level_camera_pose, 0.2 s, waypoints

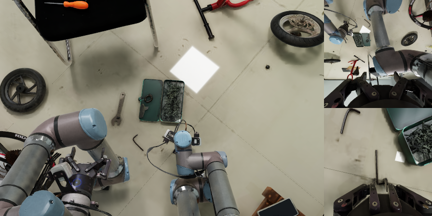R 39 1425 95, 0 100 0, 50 0 87, 30. L -269 815 38, -4 59 81, -99 -11 3, 88. Camera 1439, -4 98 20, 100 4 0
R510856274500600500550500587030 L433704260496559581401489503088

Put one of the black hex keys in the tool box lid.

R510854274500600499550501587000
